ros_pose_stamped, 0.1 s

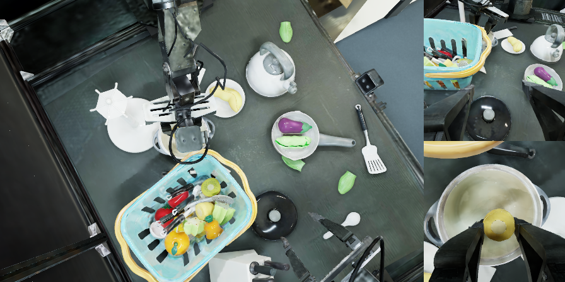R 152 -125 48, 25 24 -94, 93 -32 17, 32. L 54 175 173, 16 -93 -34, -97 -21 12, 59. Camera 162 39 759, -9 -15 -99, -86 50 0
right_pose: {position: {x: 0.1521, y: -0.1248, z: 0.0484}, orientation: {x: -0.793, y: -0.582, z: -0.176, w: 0.023}}
right_gripper: {position: 0.0316}
left_pose: {position: {x: 0.0538, y: 0.1750, z: 0.1729}, orientation: {x: 0.659, y: -0.487, z: 0.413, w: 0.398}}
left_gripper: {position: 0.0592}

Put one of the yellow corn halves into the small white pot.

right_pose: {position: {x: 0.1529, y: -0.1286, z: 0.0418}, orientation: {x: -0.794, y: -0.582, z: -0.172, w: 0.018}}
right_gripper: {position: 0.0000}
left_pose: {position: {x: 0.0538, y: 0.1751, z: 0.1727}, orientation: {x: 0.658, y: -0.488, z: 0.414, w: 0.398}}
